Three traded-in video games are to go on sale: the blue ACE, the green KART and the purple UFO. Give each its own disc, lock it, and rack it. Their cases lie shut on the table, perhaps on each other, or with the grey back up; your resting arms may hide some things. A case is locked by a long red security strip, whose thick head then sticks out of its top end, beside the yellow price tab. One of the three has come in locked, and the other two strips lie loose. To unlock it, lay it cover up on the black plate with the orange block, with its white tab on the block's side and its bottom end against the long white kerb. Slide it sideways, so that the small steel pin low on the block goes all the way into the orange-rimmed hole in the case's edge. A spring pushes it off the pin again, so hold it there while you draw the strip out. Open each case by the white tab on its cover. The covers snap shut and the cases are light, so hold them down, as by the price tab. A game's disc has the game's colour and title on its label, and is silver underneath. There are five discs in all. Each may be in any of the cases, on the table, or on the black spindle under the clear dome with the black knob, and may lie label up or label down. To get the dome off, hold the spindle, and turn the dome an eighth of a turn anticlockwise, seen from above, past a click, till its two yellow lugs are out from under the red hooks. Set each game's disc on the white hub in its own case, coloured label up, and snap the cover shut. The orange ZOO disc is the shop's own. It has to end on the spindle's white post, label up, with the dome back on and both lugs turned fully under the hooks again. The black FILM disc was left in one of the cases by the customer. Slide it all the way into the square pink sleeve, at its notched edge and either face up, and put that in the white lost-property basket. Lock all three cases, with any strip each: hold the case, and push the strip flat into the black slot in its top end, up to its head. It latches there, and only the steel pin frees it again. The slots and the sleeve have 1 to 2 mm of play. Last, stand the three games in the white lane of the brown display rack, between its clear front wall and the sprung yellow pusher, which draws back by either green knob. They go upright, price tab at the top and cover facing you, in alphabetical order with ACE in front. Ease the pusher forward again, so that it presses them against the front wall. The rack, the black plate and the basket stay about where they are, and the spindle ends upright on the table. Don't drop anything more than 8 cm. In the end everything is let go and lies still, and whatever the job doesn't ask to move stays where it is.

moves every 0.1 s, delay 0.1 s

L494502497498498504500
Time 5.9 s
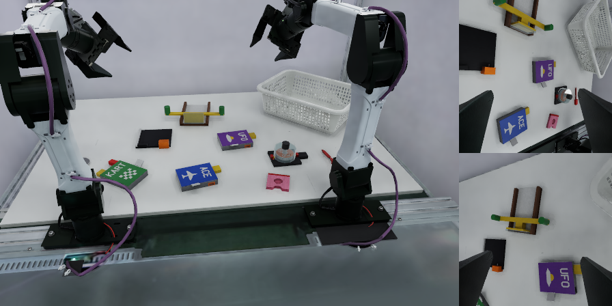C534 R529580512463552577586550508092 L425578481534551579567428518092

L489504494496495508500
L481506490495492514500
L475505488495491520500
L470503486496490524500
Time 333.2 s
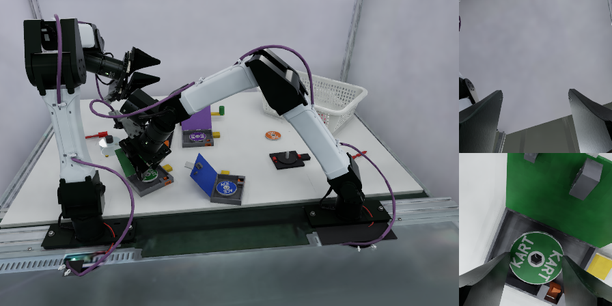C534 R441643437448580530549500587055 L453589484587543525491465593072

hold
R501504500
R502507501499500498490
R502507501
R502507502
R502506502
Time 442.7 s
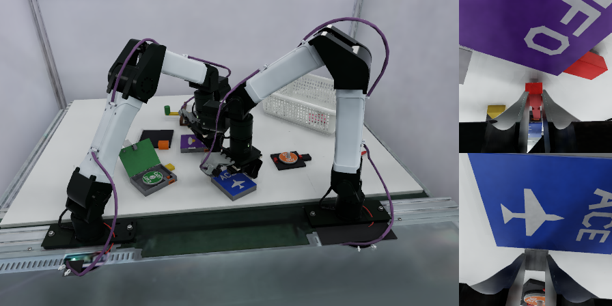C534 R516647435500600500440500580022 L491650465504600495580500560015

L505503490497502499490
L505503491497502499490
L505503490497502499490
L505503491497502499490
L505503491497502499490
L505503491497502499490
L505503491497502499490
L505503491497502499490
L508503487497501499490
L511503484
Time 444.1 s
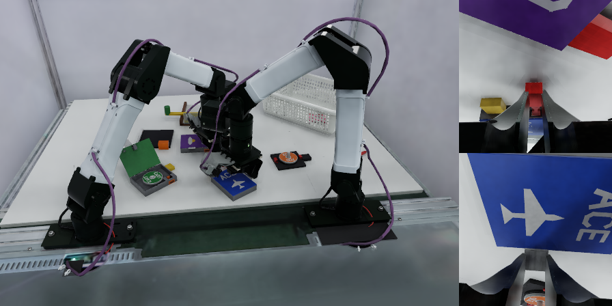C534 R516647435500600500440500580022 L495651459503600493581502559015

R495502505503499502490 L509499487
R495502505502499502490 L506499491
R495502505502500502490 L504499493
R495502505502500503490 L503499495
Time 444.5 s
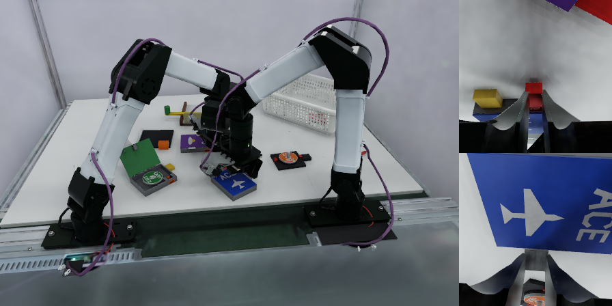C534 R516647435500600500439500580022 L498651455503600494581502559015

R495502505502500502490 L504499493500500499490
R495502505502499502490 L506499492
R495501505503500502490 L506499491
R495501505503500502490 L503500494
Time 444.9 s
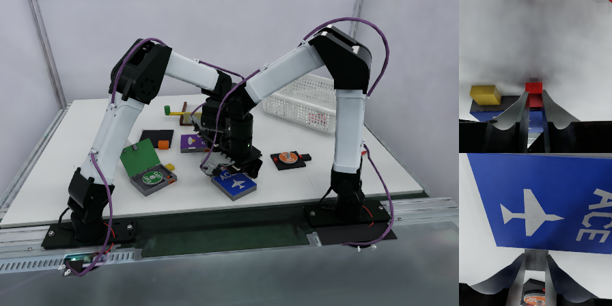C534 R516647435500600500439500580022 L499651453502600494581501559015

R495502505502500502490 L501500498
R495502505502500502490 L501500498
R495502505502500502490 L501500498
R495501505502500502490 L501500498
R495501505502500502490 L501500498
R495502505502500502490 L501500498
R495502505503500502490 L500500498
R495501505503500502490
R495501505502500502490
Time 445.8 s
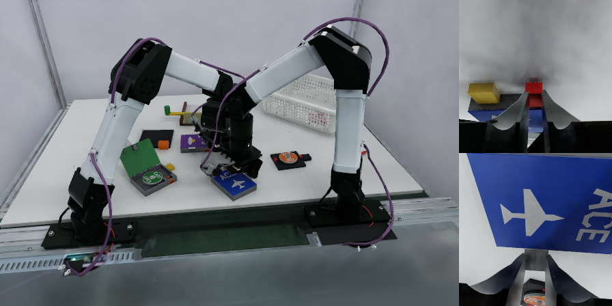C534 R516647435500600500439500580021 L500651452502600495581501559015

R495502505502500502490
R495502504502500503490
R495501505502500502490
R496502503 L499500501
R497502501501500501490 L497500503499500500490
R498502500500500500490 L495500505
R499502499 L494500507500500500490
R499502499 L494500507
R499502499 L494500507
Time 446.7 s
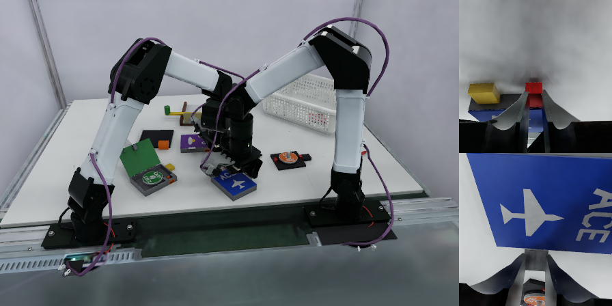C534 R516647435500600500439500580022 L500651452503600495581501559015

R499502499 L494500507
R499502500 L494500507
R499502500 L494500507
R499502500 L495500506
R499502499 L495500505
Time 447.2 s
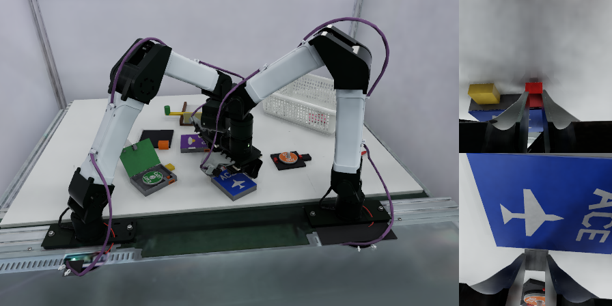C534 R516647435500600500439500580022 L500651452504600494581500559015

R499502499 L496500505
R499502499 L496500505
R499502500 L496500505
R499502499 L496500505
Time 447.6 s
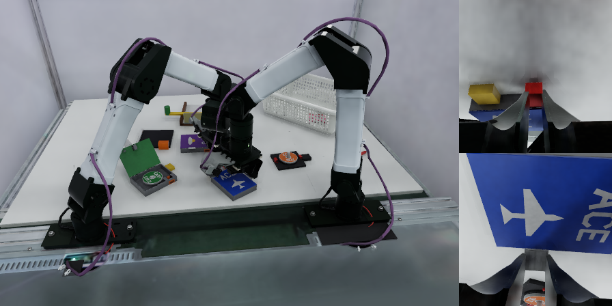C534 R516647435500600500439500580022 L500651452504600494581500558015

R499502499 L496500504
R499502499 L497500504
R499502499 L498500503
R499502500 L498500503
R499502499 L498500503
R499502499 L498500503
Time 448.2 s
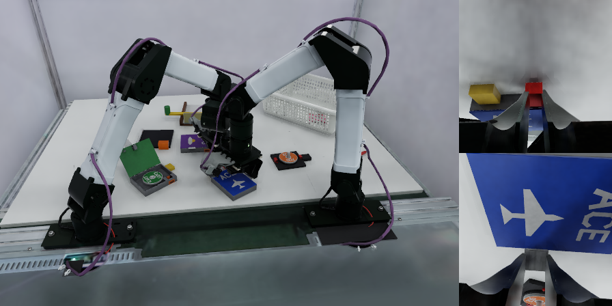C534 R516647435500600500439500579022 L499651452504600493581501558015

R499502499 L498500503
R499502499 L498500503
R499502499 L498500503
R499502499 L498500503
R499502499 L498500503
R499502499 L499500503
R499502499 L499500503
R500500500 L500500501500500500490
R501498500 L501500499
R501498500500500500525 L501500499499500499517
R501498500500500500525 L501500498499500499517
R501498499500500500523 L501500498499500499516
R500497499 L507499494498501497500
R500496498 L512499490498502496500
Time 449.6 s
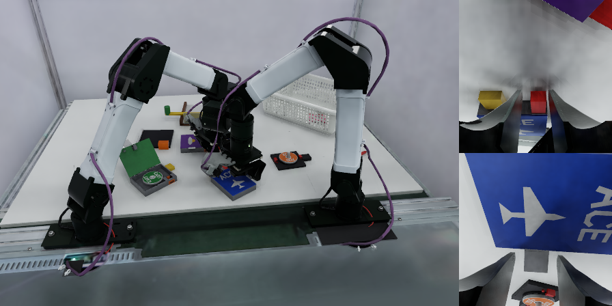C534 R517647436500600500439499580045 L496651455501600495580503561031

R500496498 L514499488497503495500
R500496498 L514499489497503495500
R502491497499500499500 L511494488497502496500
R505486497499500498500 L507490490497502498500
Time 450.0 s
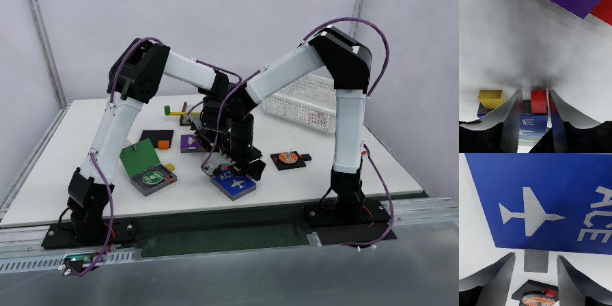C534 R517648436500600500439499580045 L497651454501600494580502560031

R504479498 L503483493
R500471499 L500475496
R496466500 L495468497
R496464501 L489462497
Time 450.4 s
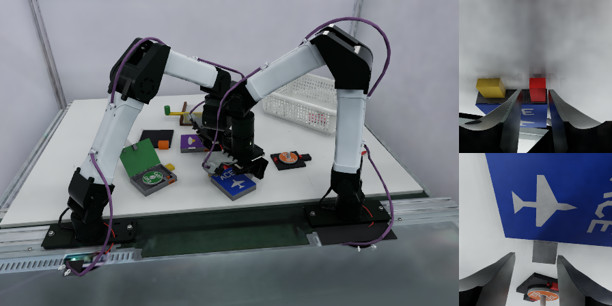C534 R518644435503600499439502579045 L498648453502600492581503559031

R497471501 L478458498502500499506
R497477501500500502500 L469455502504500499506
R496484501 L467461504504500499500
R496487500 L459469502503499500500
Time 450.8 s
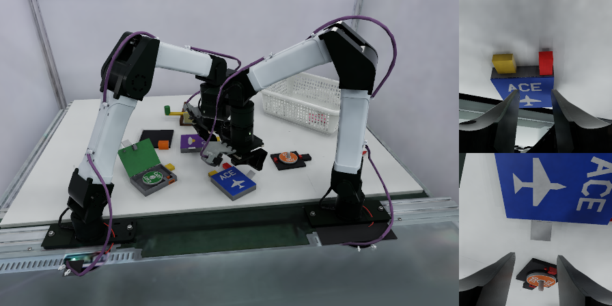C534 R517638436502600499439502579045 L495638453503600494582501558037

R495488500501500503500 L454478499502499502500
R495489500501500503500 L451482497502499503500
R493485500499500504500 L449480499503499503506
R492480499496500504500 L448480501504499503506
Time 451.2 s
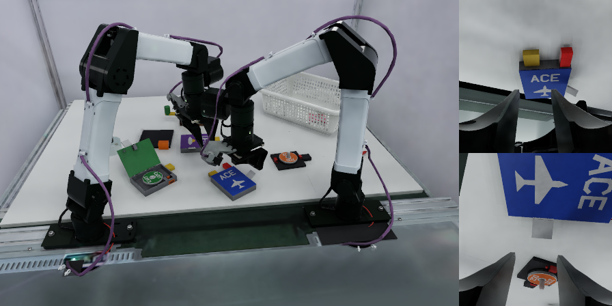C534 R518638435502600499439502579045 L483630453504600496580499559038

R490478497494500505500 L448482500504500504500
R483478498490499508500 L447485499503500504500
R479481500488499510500 L447487498503500505500
R473481502486499512500 L447489498503500505500
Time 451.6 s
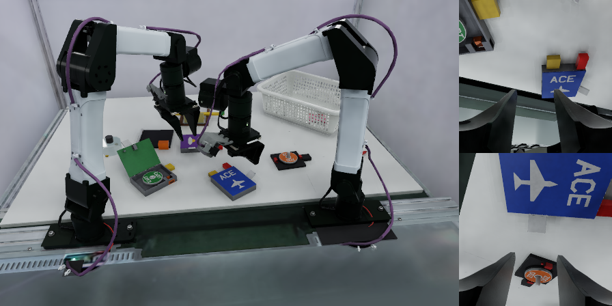C534 R514632436497600495439502579045 L469625454503600500579497561042

R469487502485499513500 L446490498503500505500
R467493502484498512500 L446491498503500505500
R467496502484498512500 L446493498503500505500
R465497503484498514500 L446495498503500505500
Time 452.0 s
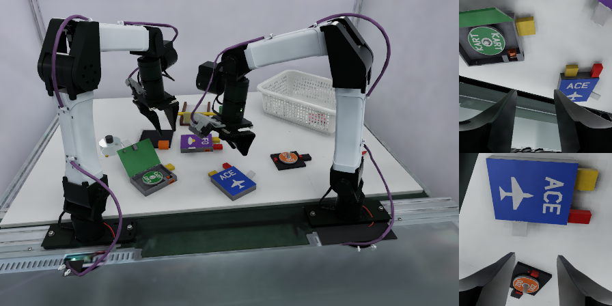C534 R506628438485598484439503579045 L455621455501600503578497563042

R463497504484498515500 L446497498503500506500
R464497504485498515500 L450498499503501506500
R457498506484498518500 L450502500503500506500
R452498507483498521500 L450506501503499505500
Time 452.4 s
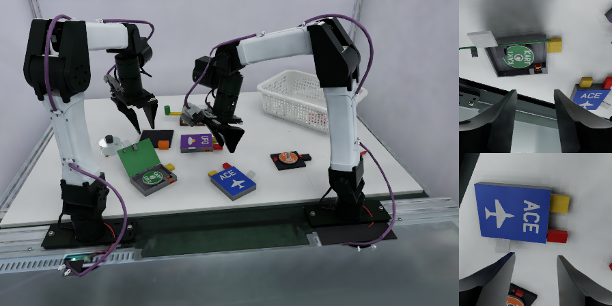C534 R497627441474592472438506579045 L440620455498600505576498564042

R460498505487498518500 L462507500502499504500
R456499507487498520500 L471510503503499504500
R453499507486497522500 L478512505504499503500
R458498507489497519500 L484511505504499503500
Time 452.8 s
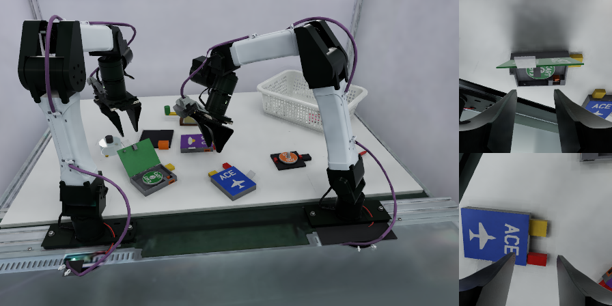C534 R487628443462584461437508577045 L430622455496600504575501566042

R456501509488497521500 L486508503504499502500
R454501509488497523500 L489505502503499502500
R458498507489497521500 L491504501503499502500
R455502509489498521500 L492502501503499502500
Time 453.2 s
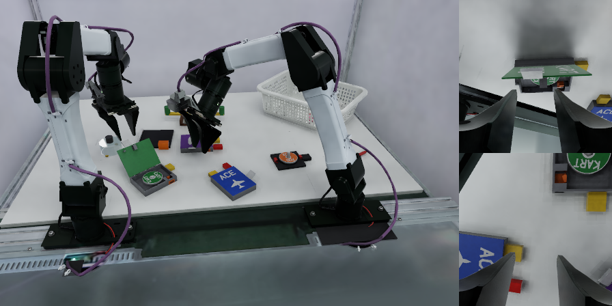C534 R477630446451573452435506576045 L428625454495600503575501566042

R455504509489497522500 L493501502503499502500
R458502508491497521500 L493500502503499502500
R462507507492497518500 L493500502503498502500
R467507505493498516500 L493500502503498502500
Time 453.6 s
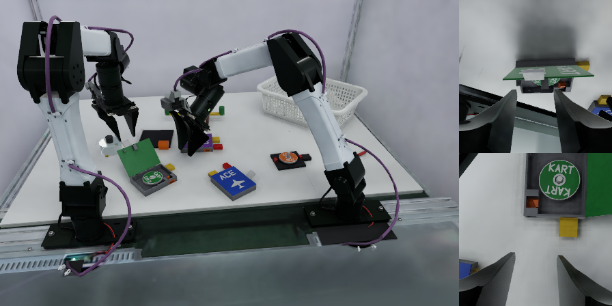C534 R467634448443562446434504575045 L427625454495600503575501566042

R468505504494498515500 L494500502502499502500
R472505503494498514500 L496500502
R478501502495499511500 L498501502
R481500500496499509500
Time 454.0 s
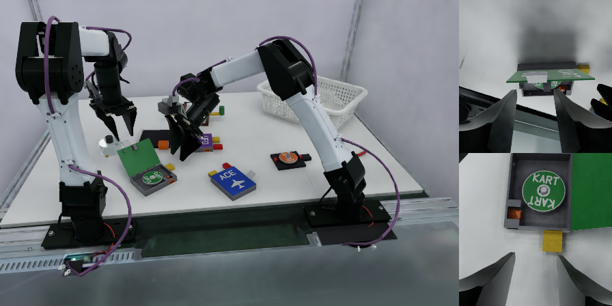C534 R461638449438554443432500574045 L426625455494600506574501567042

R484499498496499508500
R485501497496499507500
R486505496496499505500
R487507495495498504500
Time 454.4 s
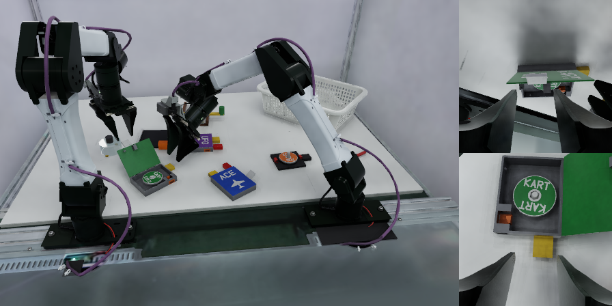C534 R459639450436552443433498574045 L426625455493600506574501567042

R488508494495498504500
R489504494495498504500
R489499494496499505500
R490496495497499505500
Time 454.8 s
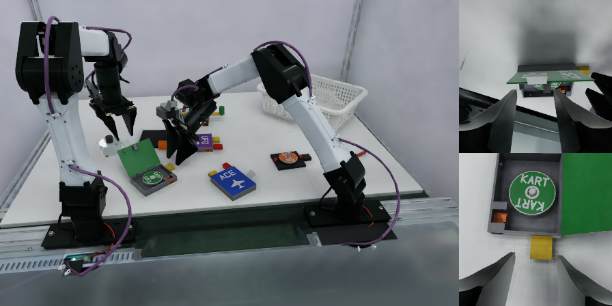C534 R458642450436551442433499574045 L426625455493600506574501567042

R491496495497499505500
R493497494496498504500
R493497494496498504500
R494498494496499503500
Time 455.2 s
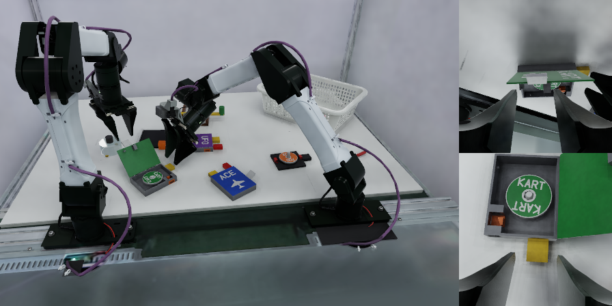C534 R457641450435550442432498574045 L426625455493600506574501567042

R495499496498499502500
R497500498
hold
hold
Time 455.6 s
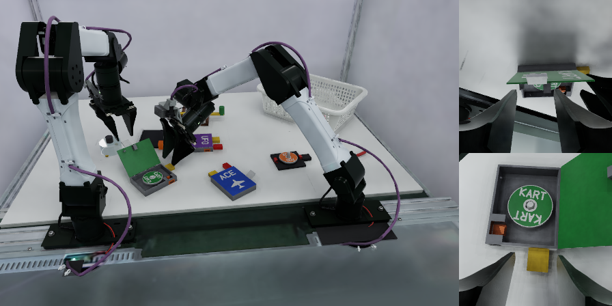C534 R455641448435547440432498573045 L426625455493600506574501567042

hold
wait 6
R500505503 L501505501501500500500
R500509503 L501509501
R500511504 L502512502501499499500
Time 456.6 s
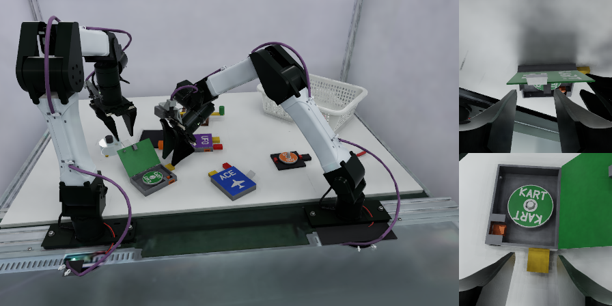C534 R455641448435546440432498573045 L426626455493600506574501567042

R499510503 L502511503
R499509503 L502510504
R499509502 L502510503
R500510502 L502512502
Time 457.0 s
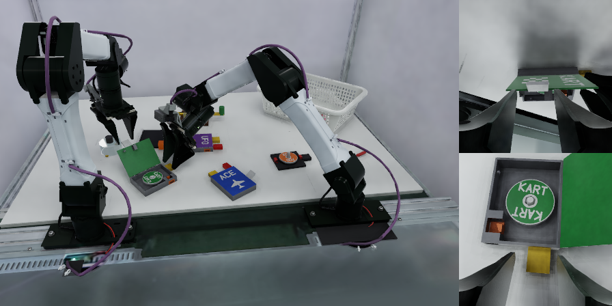C534 R455644448435547440432500573045 L426628455493600505574501567042

R501511501 L502512502
R502510501 L502508503
R503509499 L502505503
R504508498 L502503503
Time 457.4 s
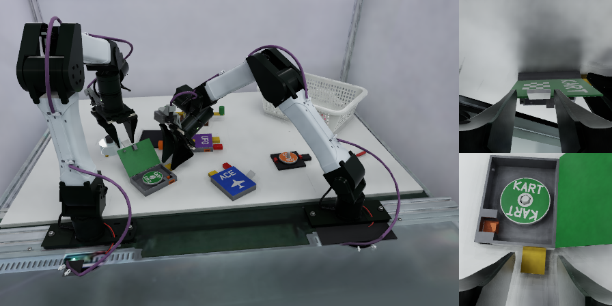C534 R454645449435546440432498573045 L426631454493600505574502567042

R504508498 L502503502
R504508498 L502503502
R505508498 L502503502
R504507498 L502502501
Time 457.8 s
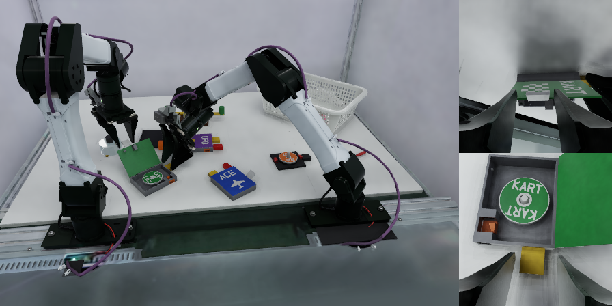C534 R454645449435546440432497573045 L426631455493600506574501567042

R504506498 L501501501
R502503499
hold
hold
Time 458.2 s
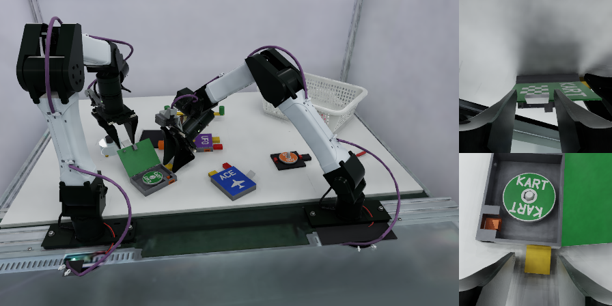C534 R455647448435547440431498573045 L426632455494600506574501567042

hold
hold
hold
R500499501500501500460 L500499500500500500460
R500499501500501500460 L500499500500500500460
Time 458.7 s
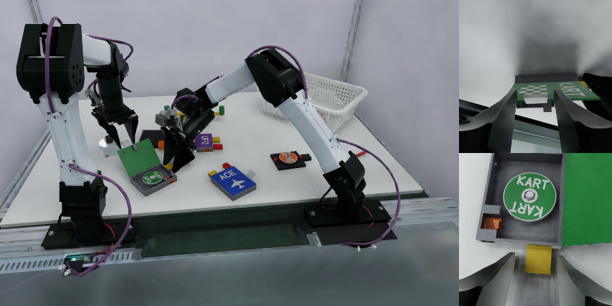C534 R455647448435546440431498573038 L426632455494600506574500567035

R500499501500501499468 L500499500499500500472
R501500500500501499477 L500499500499500500479
R501500500500501499477 L500499500499500501479
R501499500500501499477 L500499500500500501479
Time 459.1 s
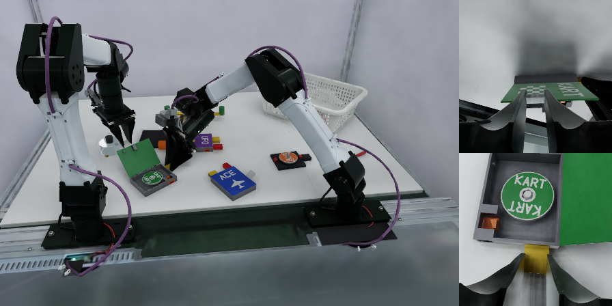C534 R455647448435546440431497573024 L426632455494600506574500567022

L502495496501500503505
L504490492502499505500
L508485487504498507500
L512480483506498508500
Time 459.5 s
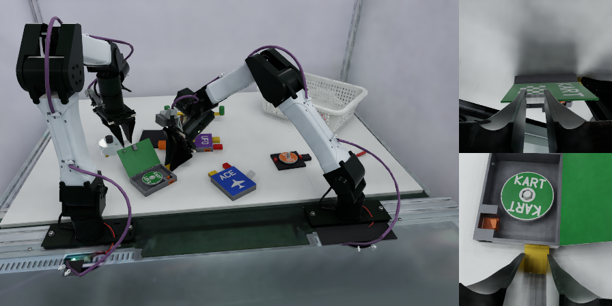C534 R455647448434546440432498573024 L426631455493599507574501568022

L517479479508498508500
L518480476508498507500
L520484474508498507500
L520487473508497506500
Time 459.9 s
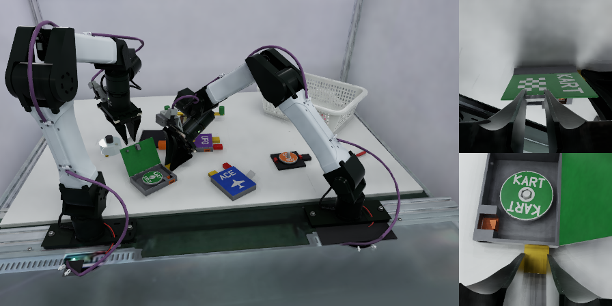C534 R455647448434546440432498573024 L430626451483597515573502568022

L521492473508497506500
L521495473508496505500
R499500502 L521499473507496505500
R499500502 L521502473507496504500
